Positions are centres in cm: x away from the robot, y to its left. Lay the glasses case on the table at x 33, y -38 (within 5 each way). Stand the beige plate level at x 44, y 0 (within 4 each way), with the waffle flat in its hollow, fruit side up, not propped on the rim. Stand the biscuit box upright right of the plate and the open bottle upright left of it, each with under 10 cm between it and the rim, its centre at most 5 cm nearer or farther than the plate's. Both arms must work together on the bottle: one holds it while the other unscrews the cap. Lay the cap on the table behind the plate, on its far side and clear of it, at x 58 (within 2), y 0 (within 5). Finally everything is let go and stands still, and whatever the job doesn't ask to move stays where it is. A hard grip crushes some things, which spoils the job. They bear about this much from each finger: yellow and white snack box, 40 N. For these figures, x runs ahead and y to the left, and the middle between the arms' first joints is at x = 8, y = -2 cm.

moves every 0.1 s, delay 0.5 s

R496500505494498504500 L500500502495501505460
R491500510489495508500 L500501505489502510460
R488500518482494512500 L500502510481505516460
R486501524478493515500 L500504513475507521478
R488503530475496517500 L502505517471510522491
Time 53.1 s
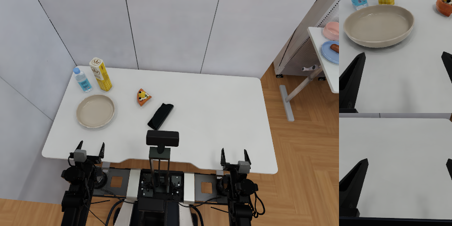C563 R573708314504504600600499496097 L410711321504515599600504496097

R487504533474497518500 L500506520470510522500
R475503536473493516500 L502507525471514521500
R463503537473489515500 L505508529471518520500
R447502536475487509500 L499510533473516518500
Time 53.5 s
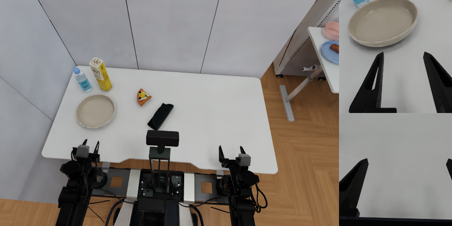C563 R570709319495520598599514502097 L410710323503528596597523490047

R440501535476488503500 L499511536474518517500
R430501528482487497500 L499511531479515513500
R429504524487491493500 L499511526484512509500
R427507519492495491500 L500509513490506504500
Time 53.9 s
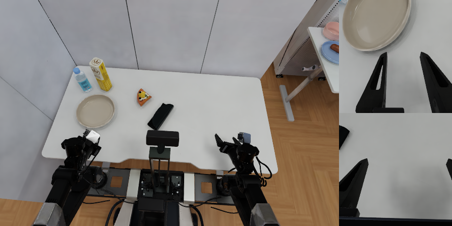C563 R563709332480548585592540498097 L411710331504559581580547462043

R427508519496499489500 L500505505495501500500
R427509519501505488500 L500503500
R428509521506510489500
R427510519512513491500
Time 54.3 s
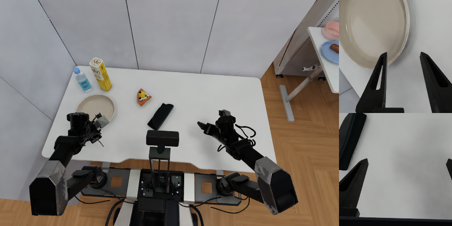C563 R541709345469569566590544496097 L411712343503579561555550433043

R428511518516517493500
R440511510516514496500
R453510506515510497500
R476506501508505498500
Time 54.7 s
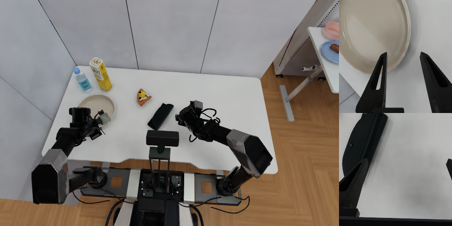C563 R516711356486573567594530487097 L410713345503582557552547429043

R489503500
hold
hold
hold
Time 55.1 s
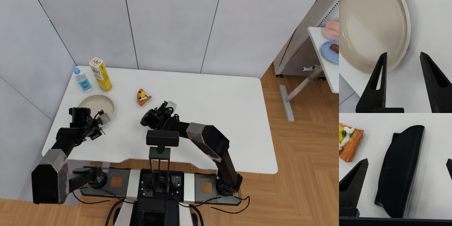C563 R493714364509556582592527471097 L411713345503582556552547429043

hold
hold
hold
R499505504496501497500 L501507504497500500500
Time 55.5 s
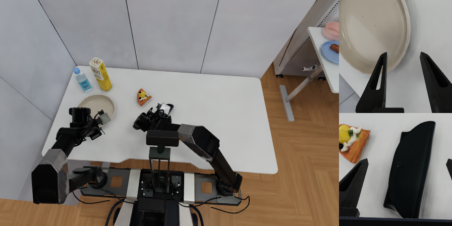C563 R488715364512553584591527470097 L411713345503583556552547428043

R499511508492501493500 L503514507494500500500
R498520514489502490500 L504525511490500500500
R500528518488503488500 L505532514489500500500
R499535517489503489500 L504534513491500500500
R499539514491502491500 L503533509493500501500
R500534509494501494500 L502526505495500501500
R501526505497501497500 L502519503497501500500
R500514502499500499460 L501511501498501500460
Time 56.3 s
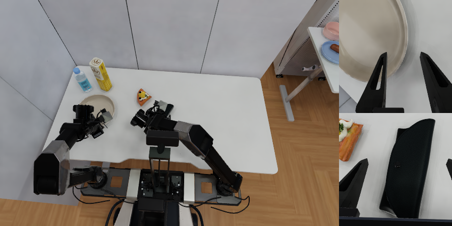C563 R488719367519560578593514467097 L412719348504587550552541425043

R500504501500500500460 L500505500499500500460
R501502500500500500460 L500501500500500500472
R501501500500500500460 L500501500500500500492
R501501500499500500460 L500500500500500500495
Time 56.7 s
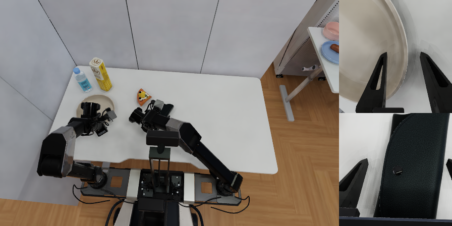C563 R488732371527566570593500463097 L412729352503590544552536423043

R500501500499500500460 L500500500500500500495
L500500500500500500495
R502491499 L500493500
R504480498 L500485500
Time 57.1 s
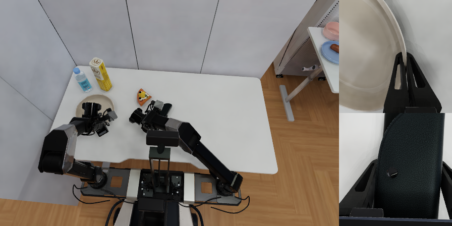C563 R488733371527566570593501463069 L413731352503590542552535422006

R505473496 L500481501
R505471495 L500477505503500500495
R502480496 L500484505503500500495
R500490498 L500491503503500500495
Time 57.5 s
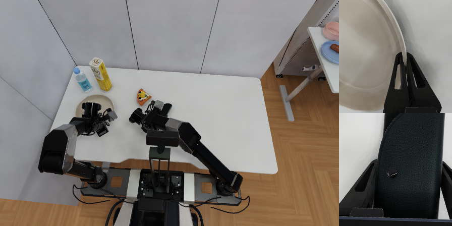C563 R488733371527566570593500464069 L413731352503591542552534422006

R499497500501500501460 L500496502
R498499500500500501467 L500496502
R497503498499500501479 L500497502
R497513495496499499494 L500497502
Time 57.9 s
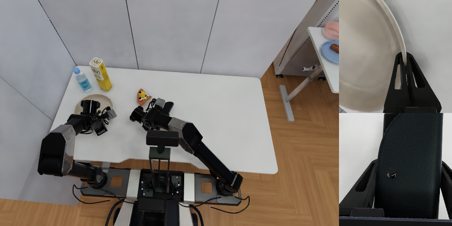C563 R491726369528567569593498463059 L413726351503592540552532421006

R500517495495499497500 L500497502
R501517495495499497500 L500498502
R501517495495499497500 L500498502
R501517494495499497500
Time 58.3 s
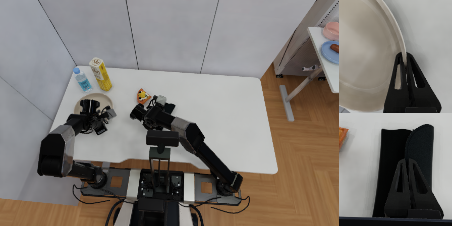C563 R491719371527563573593504462003 L413725352503591541552533421006

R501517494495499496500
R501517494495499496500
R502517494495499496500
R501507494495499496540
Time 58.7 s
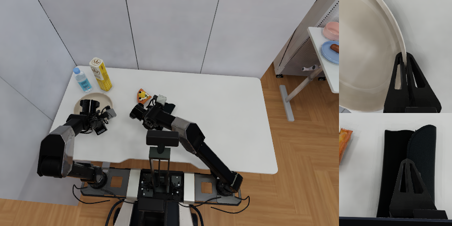C563 R490719371526563573592506462000 L413725352503591541552534421006

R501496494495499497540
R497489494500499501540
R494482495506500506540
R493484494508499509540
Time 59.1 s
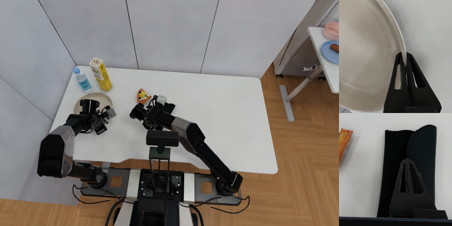C563 R490719371525563573592506462000 L413724352503591542552534422006

R493489493508499509537
R497495494505499504521
R498498496501499501507
R499498498
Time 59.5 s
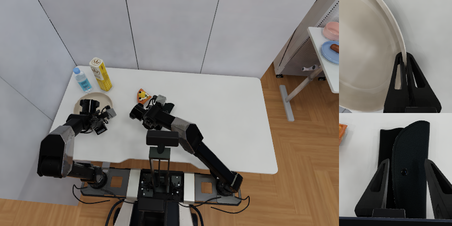C563 R490718369527565571593503463052 L413724352503591542552534422006

R499498499
hold
hold
hold
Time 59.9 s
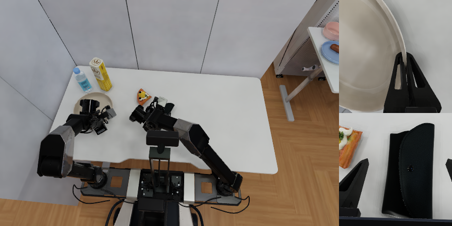C563 R489715368521561577592514464096 L413724352503591542552534422006

R496511493496499496500
R494523486492497491500
R491535485492497491500
R492541488493498493500
R493537495496499497500
R494532500
R496524501
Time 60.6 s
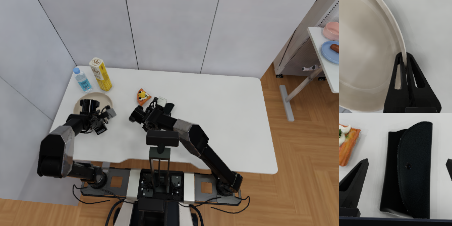C563 R488716366522562575593510465096 L413724352503591542552534422006

R498519500
R499511500
R500505500
R500503500
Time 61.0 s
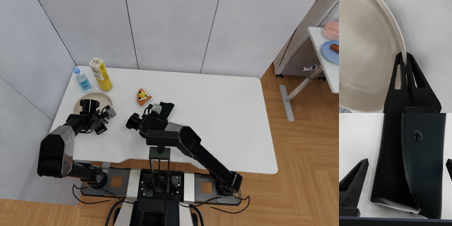C563 R485729363524566571594501467096 L413724352503591542552534422006

R500503500
R500503500
R500503500
R500503500
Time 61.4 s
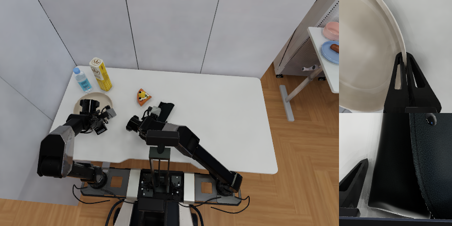C563 R484735363525566571594501467096 L413724352503591542552534422006

R500502500
R500502500
R500502500
R500502500
R500502499
R500502499500500499460
R500502500500500499460
R499502500500500500460
R500502499499500500460
R500502499499500500460
R500502499499500500460
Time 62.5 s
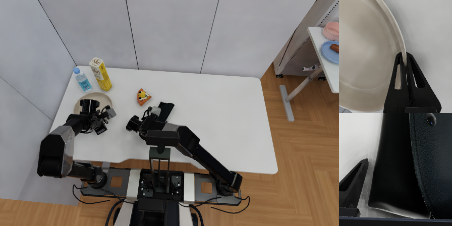C563 R484735363525566571594501466089 L413724352503591542552534422006

R502491498
R503480497
R505472496
R506467496503500501490
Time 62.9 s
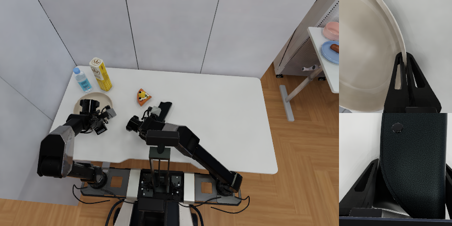C563 R484735364525566571594501466069 L413724352503591542552534422006

R504473497503500501490
R501480500503500502490
R500488501503500501490
R501490501503500500490
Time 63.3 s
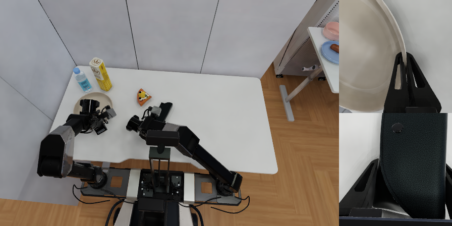C563 R485734362526568568594498466069 L413724352503591542552534422006

R501490501503500500490
R501490501503500501490
R500491501
R500493501
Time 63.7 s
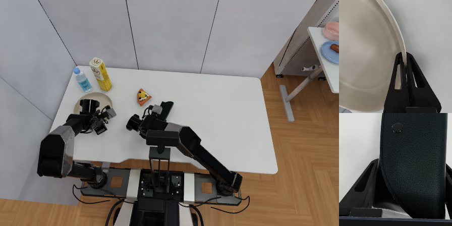C563 R486729361526568568594499466069 L413724352503591542552534422006

R500498501
hold
hold
R516498497500504500490 L514495493500508500495
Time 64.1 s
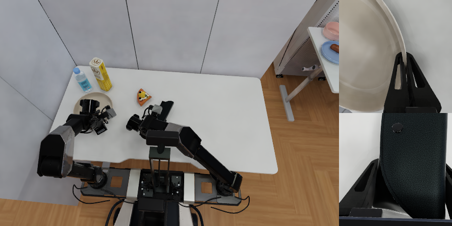C563 R486728361525567569594499466069 L413724352503591542552534422006

R531496495500508500490 L528490486500515500495
R551493492500511499490 L544483479501524500495
R563493491500513499490 L553479476501530500495
R572493491500511499490 L558478475501534499495
R573493490500508500490 L558479476501535499495
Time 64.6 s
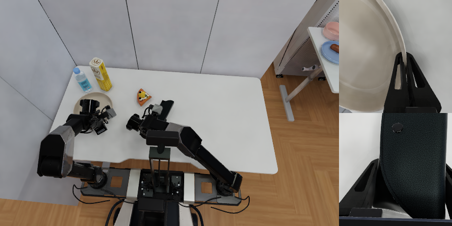C563 R487727361526567570594500465069 L413724352504591542551534421006

R574493488500505500490 L561484481500535500495
R573494487499503499490 L563489486499535500495
R573498485 L564501499498531500495
R573500484 L562512509498525501495
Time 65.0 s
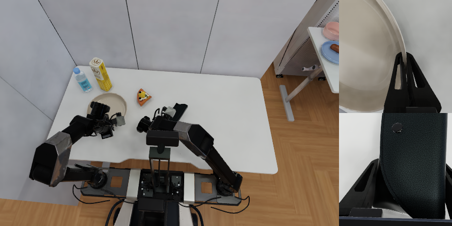C563 R506725356535566566588500453069 L430718343517591538522534409006

R572504482 L557523520498517502495
R572506480501503501490 L553530526498512502495
R569511479500505501490 L539539524497506503495
R567515479500506502490 L527545519497502502495
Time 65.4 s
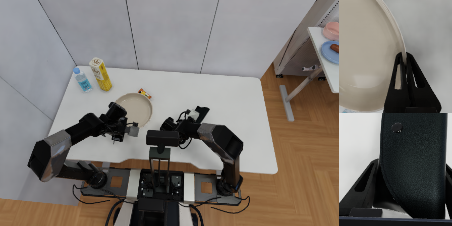C563 R533722351539566564586500449069 L453711337534590528479537409006

R554521483501505501490 L513540509497500502495
R543524486501506501490 L504532501497500502495
R525523491499504500490 L500518498
R513519494499503500490 L500508498
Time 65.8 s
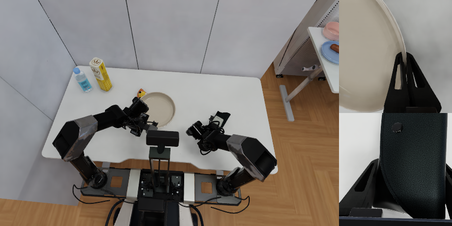C563 R560724343539566564586499448069 L474717345539589521460537416006

R504511498499501500529 L500503499500500500527
R502506499499501500529 L500502498500500500527
R501502500500500500523 L499503497499501501519
R501502499499500500505 L498504496
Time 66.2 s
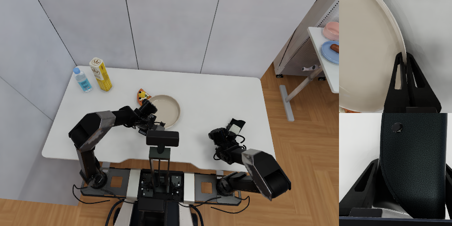C563 R578731337541566563583500445069 L480730349538591519459535416006

R501502499 L498504496
L499502498
L499502498
hold
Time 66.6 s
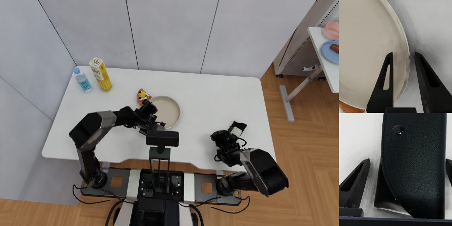C563 R579734336542566562583501444094 L481730349539590521459537416030

hold
hold
R500490501 L495488501500498499500
R499479503 L489475502500496498500
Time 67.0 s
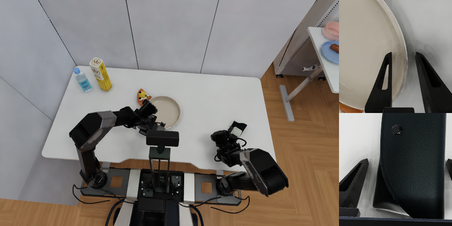C563 R580735336542566562582500443096 L480730349538590520459536416031

R498460503500495503500 L475462513501487493500
R498446502499491505500 L463455525503478489500
R497435502505482506500 L451459533504470487500
R494434502508473506500 L447465535505467485500
R497435500513474502500 L443471536505465485500
R499437499515476497500 L441474535505465485500
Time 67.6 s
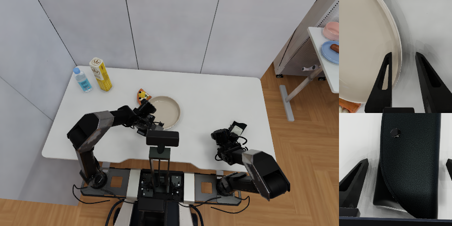C563 R580731335541569560584498445096 L477726348538591519462534414031

R499451498512482496500 L441475535505466484540
R501463498510489496500 L441476535506466484540
R501481499505495497500 L440477535507467483540
R503493499 L439478533507469482532
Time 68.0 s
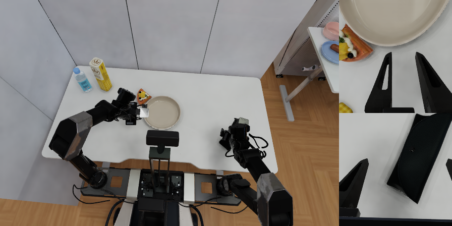C563 R576709336514569571597504477096 L459713361542583537505539408031

R501498499 L438479532509470481519
L438480533510471481507
L439482531510474480500
L440483531511476479500
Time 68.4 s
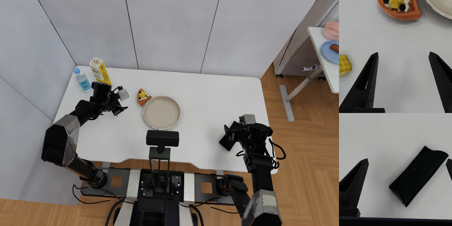C563 R574692336497558581600501504096 L438704375537571560555535424071

L450489525509481483500
L461493519507486487500
L478498510504493493500
L490501504501497498500
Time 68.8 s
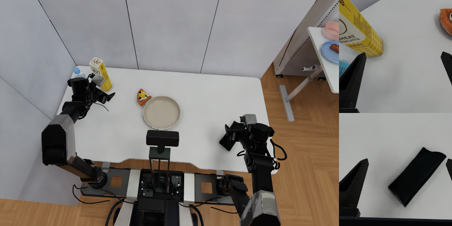C563 R574691336497558581600500503096 L416694389527553581588520457096

L496502501
L497500500
L498499500
L497499500
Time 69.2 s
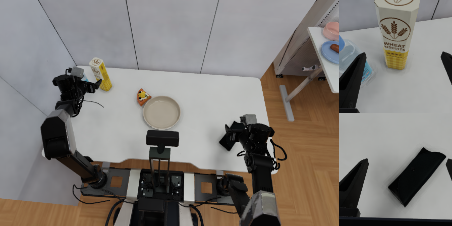C563 R574691336497558582600500503096 L400689398518538591598502480096

L498500500
hold
hold
hold
L505502513500493500500
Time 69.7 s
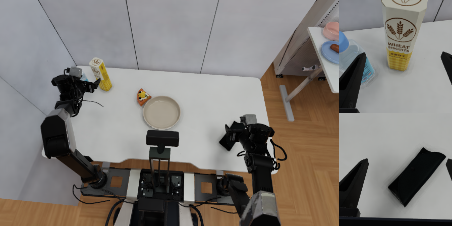C563 R574691336497558582600500503096 L399689398517537591598501481096

L510505526500487500500
L518509540500490500500
L516511548500491500500
L511512542499495500500
L508513533
L503509517499501500460
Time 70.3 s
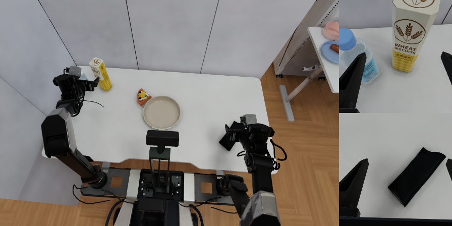C563 R574691336497558582600500503096 L398690401508537592600500491096

L503504507499500500460
L503501501499500500462
L503499501500501500479
L503498501501501500481
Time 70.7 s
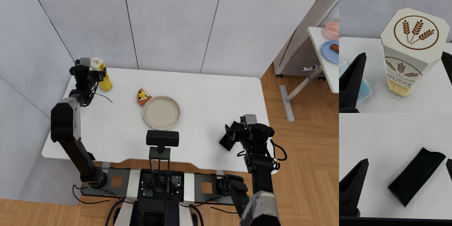C563 R574691336497558582600500503096 L402692416498536593600500503096

L502498500501501501481
L502498500500500501481
L502490500
L502483500
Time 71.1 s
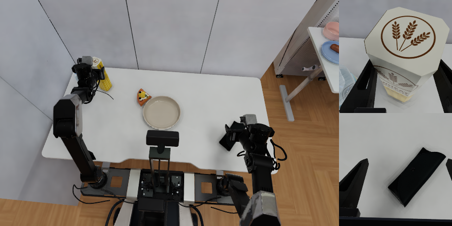C563 R574691336497558582600500503096 L402694419497538593600500503063

L501477500
L500473501
L500480500503501500490
L500488500
L499494500
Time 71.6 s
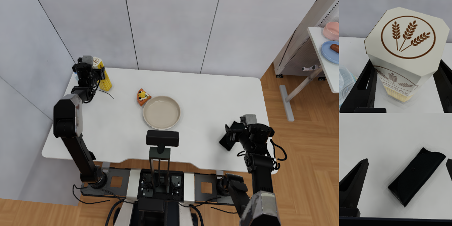C563 R574691336497558582600500503096 L402694419497539592600501503063

L499495500
L499494500
L499494500
L499495500
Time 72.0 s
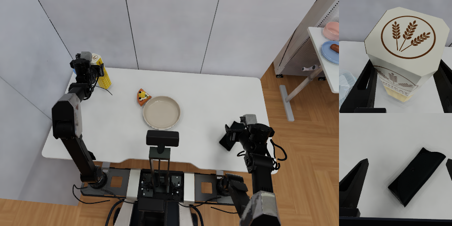C563 R574691336497558582600500503096 L403688419498539592600501502063

L499497499
L499498499
hold
hold
hold
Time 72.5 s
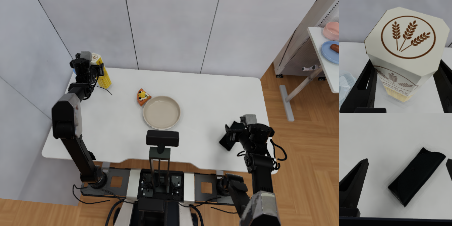C563 R574691336497558582600500503096 L403687419498538592600501502063

hold
hold
hold
L515494497500502500490
